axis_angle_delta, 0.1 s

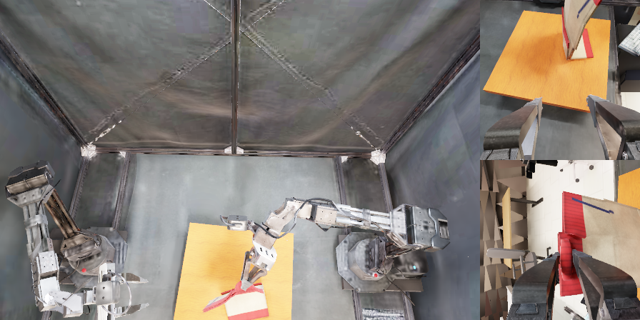R -116 -33 375, -74 50 -44, 51 -1 -86, 11. L -137 224 298, 14 -80 -58, -99 -16 -1, 50. Camera -214 -6 1243, 44 -1 -90, 1 -100 2

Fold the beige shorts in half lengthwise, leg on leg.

right position: 0.3 0.9 6.0; rotation: 0.03 0.72 -0.69 11.0; gripper: 0.0
left position: 0.0 0.0 0.0; rotation: 0.71 -0.21 -0.67 0.1; gripper: 5.0
